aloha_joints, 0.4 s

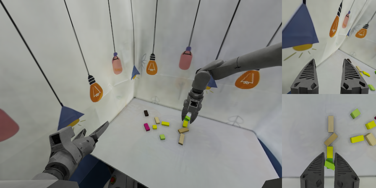R joints 45 -47 -144 -86 1 30 52, 360 -305 51, 0 0 -100, 50 87 -1, 44. L joints 141 -17 -9 -167 -16 32 -12, 213 256 171, 93 -1 -38, 11 -95 30, 119. Base. Camera -117 24 588, 84 0 -55, -1 -100 -1
[2.456, -0.300, -0.162, -2.916, -0.280, 0.552, -0.202, 0.99, 0.779, -0.829, -2.521, -1.504, 0.013, 0.520, 0.905, 0.36, 0.000, 0.000, 0.000]

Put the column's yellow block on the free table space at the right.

[2.456, -0.300, -0.162, -2.916, -0.280, 0.552, -0.202, 0.99, 0.727, -0.812, -2.519, -1.479, -0.010, 0.507, 0.865, 0.38, 0.000, 0.000, 0.000]
